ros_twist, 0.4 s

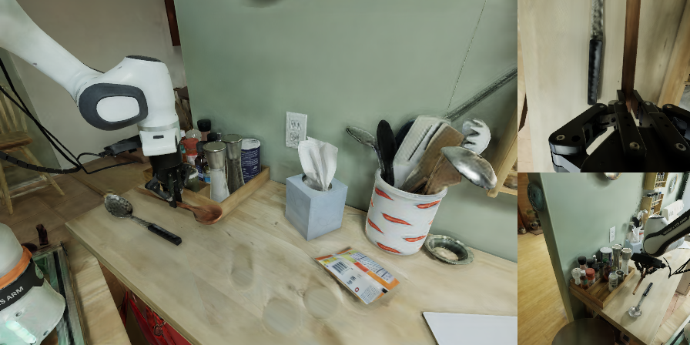R 350 4 88, -1 0 -100, 93 36 -1, 15. Camera 178 -556 478, 55 67 -50, 77 -64 -2

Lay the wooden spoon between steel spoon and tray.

twist: {linear: {x: -0.010, y: 0.106, z: -0.044}, angular: {x: 0.00, y: 0.00, z: -0.09}}
gripper: {position: 0.000}
